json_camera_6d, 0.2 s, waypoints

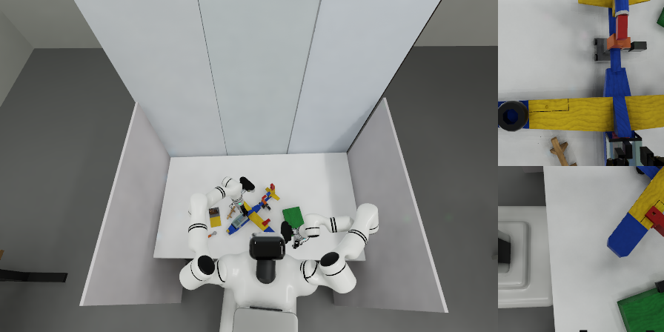R 234 374 1338, -4 40 91, 12 -91 41, 61. L -33 261 1453, 14 56 81, 65 57 -51, 23. Camera 1522, -2 -46 -89
{"right": {"position": [0.234, 0.374, 1.338], "rotation": [-0.992, -0.122, 0.010, 0.116, -0.907, 0.406], "gripper": 0.061}, "left": {"position": [-0.033, 0.261, 1.453], "rotation": [0.748, -0.599, 0.285, 0.648, 0.568, -0.507], "gripper": 0.023}}

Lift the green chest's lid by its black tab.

{"right": {"position": [0.233, 0.378, 1.360], "rotation": [-0.999, -0.044, 0.013, 0.045, -0.890, 0.453], "gripper": 0.062}, "left": {"position": [-0.033, 0.260, 1.453], "rotation": [0.748, -0.599, 0.287, 0.649, 0.568, -0.507], "gripper": 0.024}}
